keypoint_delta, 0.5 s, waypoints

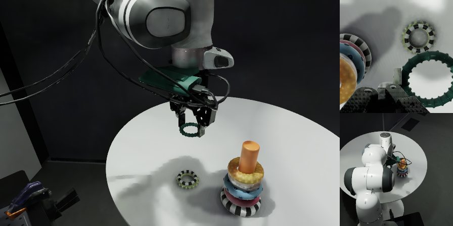R 48 301 461, 1 100 0, -71 0 71, 60. Camera 500, -1 48 88, 100 3 0

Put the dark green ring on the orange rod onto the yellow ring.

R620483443487500511512500486
